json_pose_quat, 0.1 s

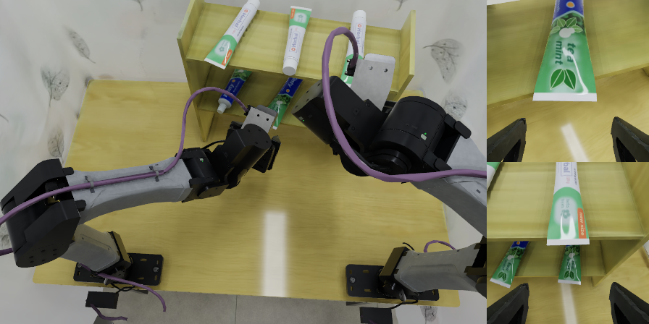R 241 -154 382, 79 -14 -60, -16 -99 1, 58. L 286 -8 186, 76 -36 -54, -43 -90 1, 61. Camera -102 2 893, 41 4 -91, 5 -100 -2
{"right": {"position": [0.241, -0.154, 0.382], "rotation": [0.041, 0.892, -0.070, 0.444], "gripper": 0.058}, "left": {"position": [0.286, -0.008, 0.186], "rotation": [0.107, 0.857, -0.191, 0.466], "gripper": 0.061}}

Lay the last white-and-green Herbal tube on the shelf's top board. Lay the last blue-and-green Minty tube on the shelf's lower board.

{"done": true}
